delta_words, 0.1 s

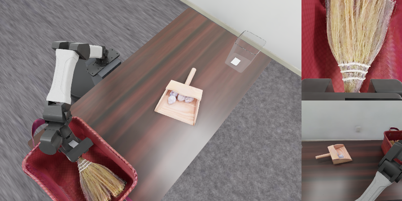R -295 889 189, 31 82 -49, -65 -20 -73, 15. Camera 959, 0 89 45, 100 -1 0

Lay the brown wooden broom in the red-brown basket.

R right 3 down 24 away 5 tipaway 6 ccw 1 tipleft 3 close 15
